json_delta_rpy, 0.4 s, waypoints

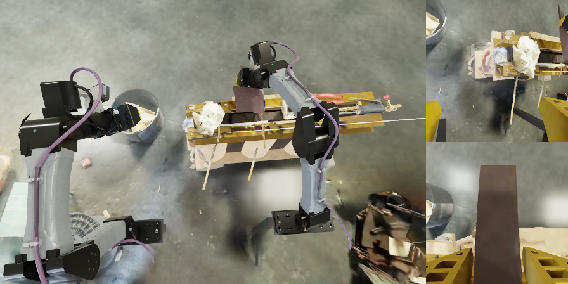R 547 -151 62, 45 21 -87, -1 -97 -24, 39. L 309 254 263, 48 -36 -80, 4 -90 43, 83. Camera 19 17 866, 32 -2 -95, -6 -100 0

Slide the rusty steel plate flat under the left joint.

{"right": {"position": {"x": -13.4, "y": 25.9, "z": 55.0}, "rotation": {"roll": 21.3, "pitch": -2.2, "yaw": -3.0}, "grip": 0.00}, "left": {"position": {"x": 26.2, "y": -61.8, "z": -20.0}, "rotation": {"roll": -17.9, "pitch": -1.5, "yaw": 0.8}, "grip": 0.87}}
